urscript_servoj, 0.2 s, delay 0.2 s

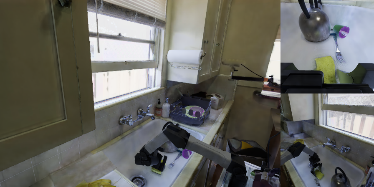R joints 11 169 117 -59 58 111, 442 -40 -162, -2 -87 -49, -100 0 3, 74. Camera 34 699 612, 61 -75 -28, -77 -64 3
servoj([0.1911, 2.9440, 2.0494, -1.0263, 1.0150, 1.9430])
rq_move(0)

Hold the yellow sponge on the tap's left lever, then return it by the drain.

servoj([0.1907, 2.9405, 2.0525, -1.0142, 1.0032, 1.9437])
